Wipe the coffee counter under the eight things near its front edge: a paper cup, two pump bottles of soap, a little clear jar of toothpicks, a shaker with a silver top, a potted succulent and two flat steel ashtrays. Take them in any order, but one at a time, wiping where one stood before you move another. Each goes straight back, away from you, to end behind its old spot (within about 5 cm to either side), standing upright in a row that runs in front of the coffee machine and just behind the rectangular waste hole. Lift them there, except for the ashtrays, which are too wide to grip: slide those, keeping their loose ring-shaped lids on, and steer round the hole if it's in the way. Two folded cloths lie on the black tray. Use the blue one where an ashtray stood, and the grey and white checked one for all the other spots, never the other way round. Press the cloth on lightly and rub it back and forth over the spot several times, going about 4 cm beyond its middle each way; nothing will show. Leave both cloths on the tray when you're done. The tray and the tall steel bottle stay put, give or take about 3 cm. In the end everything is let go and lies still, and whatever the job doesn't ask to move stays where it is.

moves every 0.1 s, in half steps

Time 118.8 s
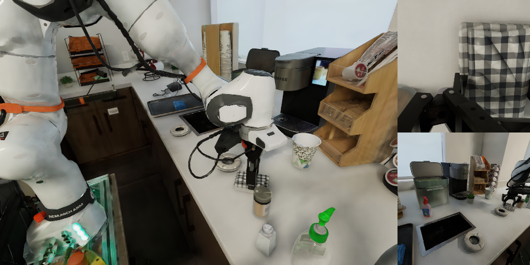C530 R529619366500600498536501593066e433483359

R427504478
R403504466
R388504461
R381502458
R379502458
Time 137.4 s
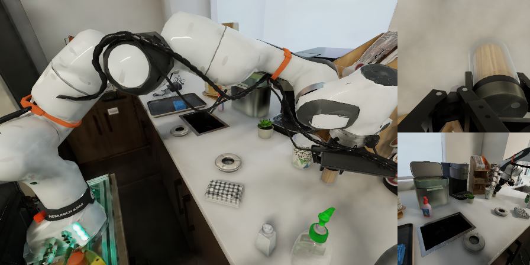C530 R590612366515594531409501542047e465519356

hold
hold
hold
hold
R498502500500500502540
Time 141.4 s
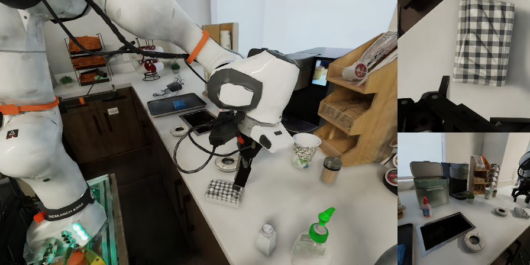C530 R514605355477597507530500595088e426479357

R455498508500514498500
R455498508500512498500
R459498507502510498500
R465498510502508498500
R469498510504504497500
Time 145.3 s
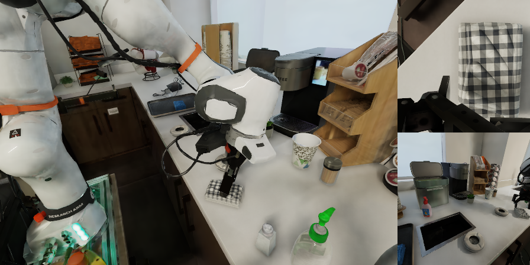C530 R506614356476597507538503592088e425479358

R488528502
R488526502506498497500
R490526502506498497500
R490522502506498497500
R492518501
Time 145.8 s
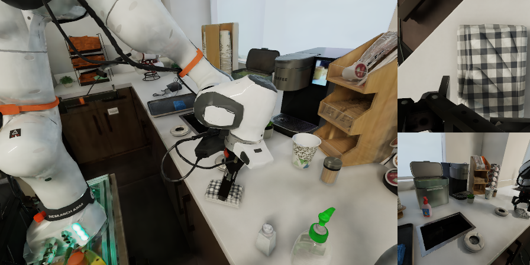C530 R505617357476597507538503592088e427480359

R494512499
R494508499503498495500
R494506499503498495500
R494506499503498495500
R492504499
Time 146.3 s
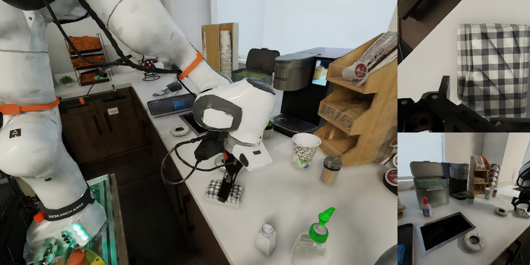C530 R505619357477597507538502593088e427480360

R494500499
R496496501
R498492502
R498492502
R498492502
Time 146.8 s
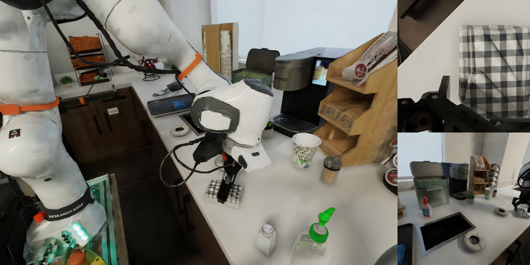C530 R505619357477597508537501593088e427480359

R498496502
hold
hold
hold
hold
hold
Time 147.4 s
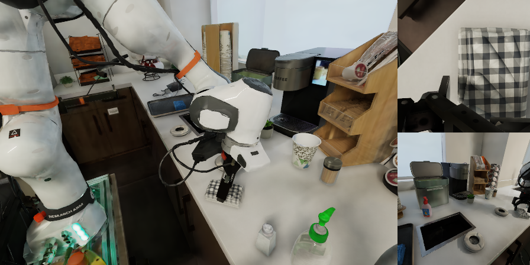C530 R504619357478597509537500593088e426479359

R500502498500500502460
R500502498500500502460
R500502498500500502460
R500502500500500502460
R500502500500500502460
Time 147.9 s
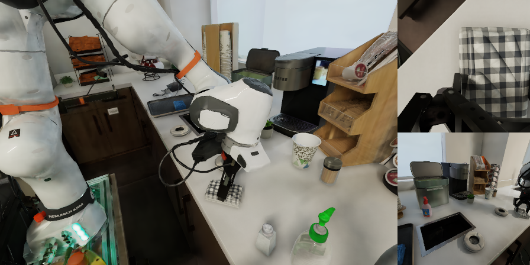C530 R504619357478597509538500593067e426479358

R500502500500500502460
R500502500500500502460
hold
hold
hold
hold
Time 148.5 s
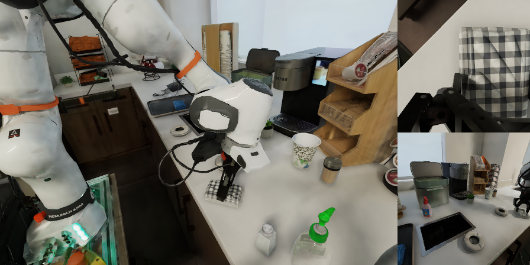C530 R504619357477597509538500593067e426479358

R511478494500494500490
R520456486500488500490
R541456470498476500490
R557460455498466498490
R567472441496460499490
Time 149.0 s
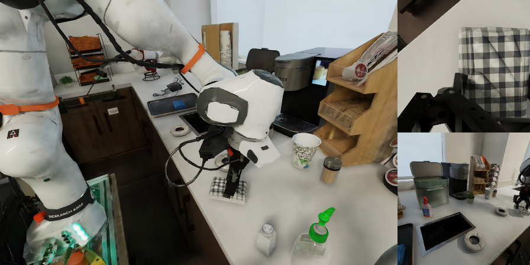C530 R509613355476597509527498596066e427480358

R574488434494456499490
R575498432492454499490
R578504433492452501490
R578510437492452501490
R579514439492454501490
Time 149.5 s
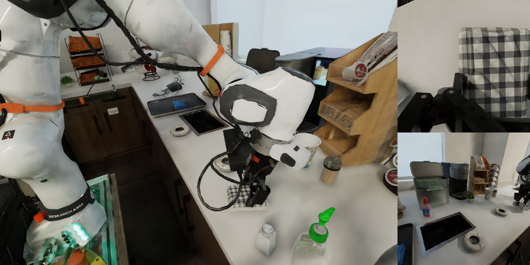C530 R520613345476597503500497600066e436485359

R564534450492464501490
R550554459492474501490
R503542481492484501490
R467524500494490499490
R455502508493494495490
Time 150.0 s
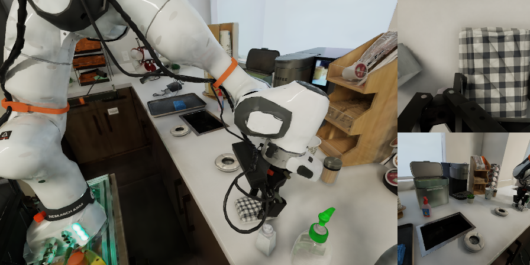C530 R525620341474597499488498599066e443490360

R435500513495494495490
R420500518495496497490
R441510512495498497490
R470518503493498497490
R514518487493500497490
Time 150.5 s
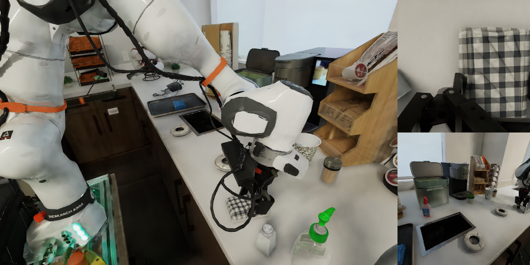C530 R519620343475597499486497599066e439487360

R547518478493500497490
R574518469493500497490
R599518462493500497490
R613518460493500497490
R617520461
